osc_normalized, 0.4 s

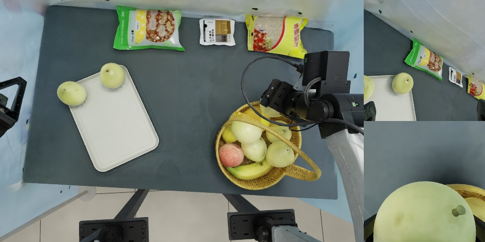R 364 -248 148, 25 -3 -97, -49 -86 -10, 77. L 368 316 332, 80 -27 -53, 13 -79 60, 92. Camera 268 24 711, 10 -3 -99, -5 -100 2

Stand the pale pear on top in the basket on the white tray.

[0.140, 0.138, 0.098, -0.036, -0.030, 0.094, -0.45, 0.000, 0.000, 0.000, 0.000, 0.000, 0.000, -0.90]
